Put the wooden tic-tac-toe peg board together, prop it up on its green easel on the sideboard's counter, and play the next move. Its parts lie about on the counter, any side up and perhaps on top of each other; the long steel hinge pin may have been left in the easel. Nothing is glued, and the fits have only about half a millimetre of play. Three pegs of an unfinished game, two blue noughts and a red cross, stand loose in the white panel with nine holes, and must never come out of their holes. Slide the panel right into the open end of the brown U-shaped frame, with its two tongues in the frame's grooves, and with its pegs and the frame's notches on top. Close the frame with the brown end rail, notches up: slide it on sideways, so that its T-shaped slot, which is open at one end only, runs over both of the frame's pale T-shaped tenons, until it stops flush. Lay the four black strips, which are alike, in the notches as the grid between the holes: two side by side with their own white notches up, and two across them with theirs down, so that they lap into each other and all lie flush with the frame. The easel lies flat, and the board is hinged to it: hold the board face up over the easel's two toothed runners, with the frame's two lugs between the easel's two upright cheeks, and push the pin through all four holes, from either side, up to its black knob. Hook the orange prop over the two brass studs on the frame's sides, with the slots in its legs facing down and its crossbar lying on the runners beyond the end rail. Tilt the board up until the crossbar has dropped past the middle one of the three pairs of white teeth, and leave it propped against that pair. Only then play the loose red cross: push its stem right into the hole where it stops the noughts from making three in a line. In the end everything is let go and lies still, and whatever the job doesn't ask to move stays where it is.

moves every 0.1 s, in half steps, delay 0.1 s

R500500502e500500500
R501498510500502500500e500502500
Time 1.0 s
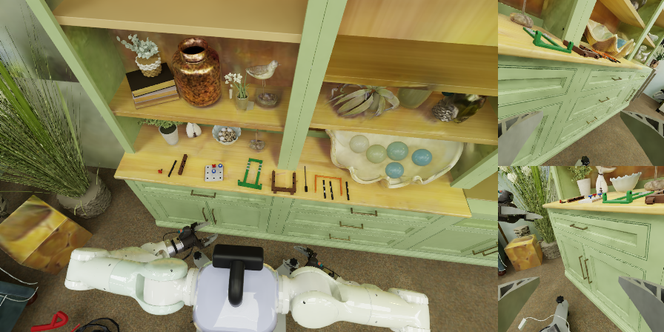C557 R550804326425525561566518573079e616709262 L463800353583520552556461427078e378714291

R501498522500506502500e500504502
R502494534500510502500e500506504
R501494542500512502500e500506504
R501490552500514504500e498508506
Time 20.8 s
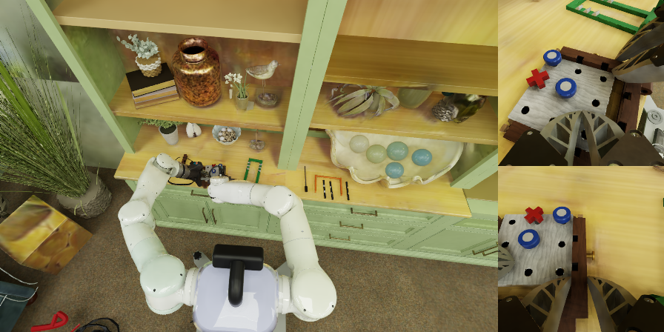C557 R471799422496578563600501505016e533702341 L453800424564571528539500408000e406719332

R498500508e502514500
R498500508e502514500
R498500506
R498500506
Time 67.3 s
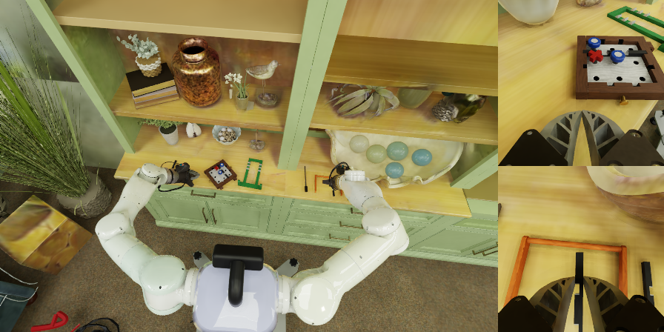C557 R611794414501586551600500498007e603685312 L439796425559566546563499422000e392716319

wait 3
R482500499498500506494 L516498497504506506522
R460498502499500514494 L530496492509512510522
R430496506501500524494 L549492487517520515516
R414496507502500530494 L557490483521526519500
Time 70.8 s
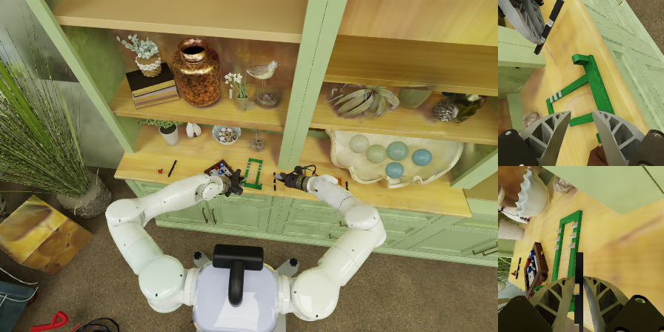C557 R537790419432553551562579500007e597700321 L501786408555569547455572447021e400710330

L541494488513516511500
L539494488513516509500
L545494485515520513500
L551492483517522515500
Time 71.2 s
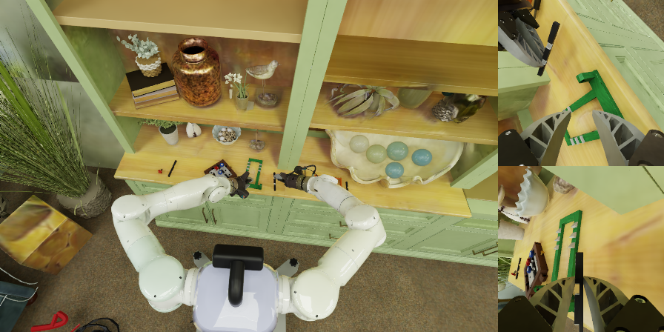C557 R537790419432553551562579500007e597700321 L508785406555569547443572460021e404709333

L549492483515518513500
L539494486511514509500
L539494488513518511500
L545494487515520513500
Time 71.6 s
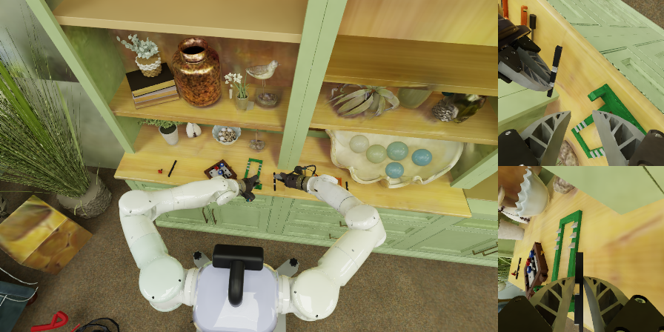C557 R537790419432553551562579500007e597700321 L517784404554569548433570474021e410707337

L557492483519524517500
L565490480523526519500
L557490483519522517500
L547494483513518513500
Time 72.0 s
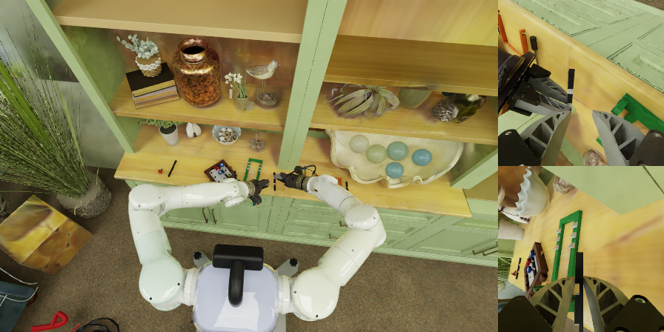C557 R537790419432553551562579500007e597700321 L528782401554569549423564495021e417704341

L526496492508510506500
L508498500
hold
hold
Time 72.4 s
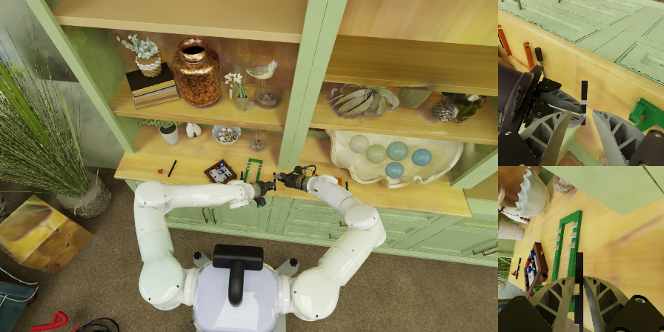C557 R537790419432553551562579500007e597700321 L531781400554569549421562501021e421704343

hold
L508516508
L515528513
L517530509
L516524507
L514520507
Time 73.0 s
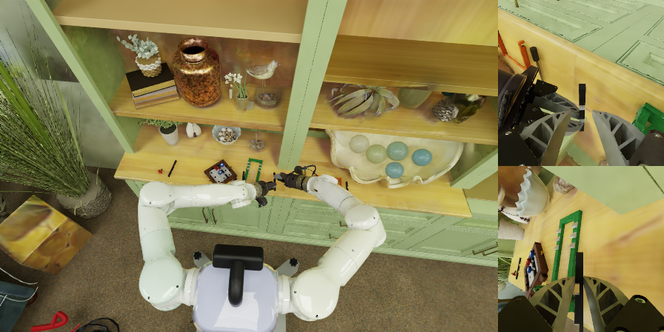C557 R537790419432553551562579500007e597700321 L533786402554568549421562501021e424706344

L512518507498500500500
L510514505
L508510504
L508508502
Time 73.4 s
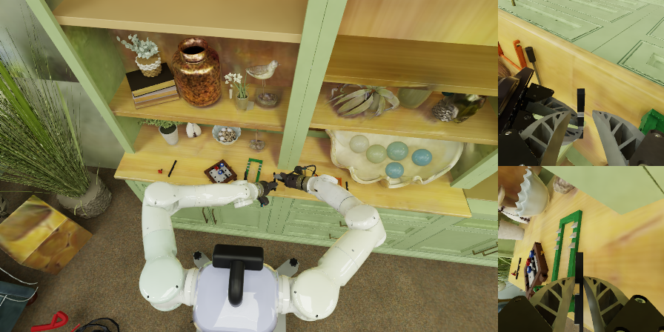C557 R537790419432553551562579500007e597700321 L535789404554569549421562500021e426707345

L508508504
L508510504
L508510504
L506506502
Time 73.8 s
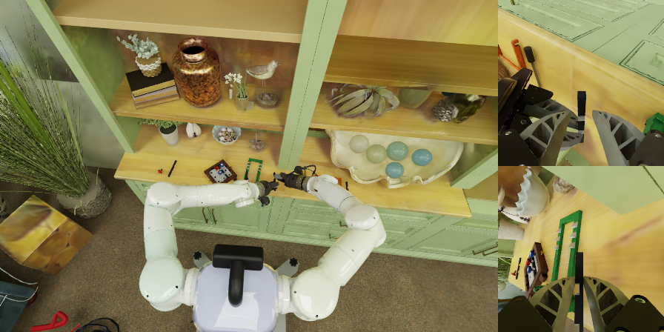C557 R537790419432553551562579500007e597700321 L536790405554569549421562500021e428708345

L504504500
hold
L502502498500500500478
L500502498500500500478
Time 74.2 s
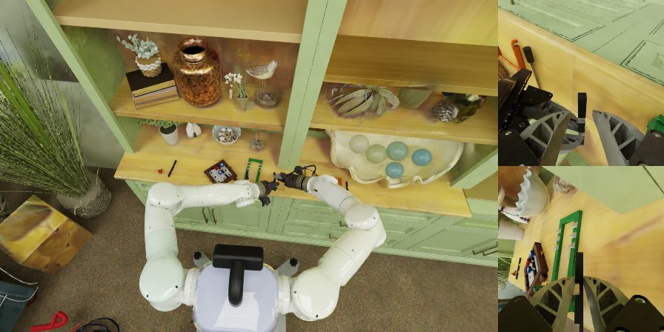C557 R537790419432553551562579500007e597700321 L536790405554569549421562500010e428708345

L502502498498500500490
L502502498498500500494
L500500498500500500494
L500500498500500500494
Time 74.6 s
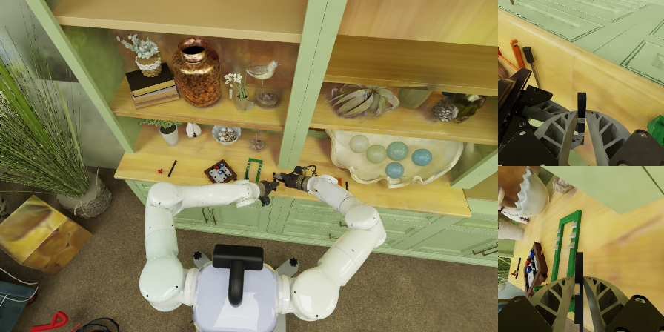C557 R537790419432553551562579500007e597700321 L537790405554569549421562500007e428708345

hold
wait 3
R500498500500500500514
R500498500500500500514
R500498500500500500511
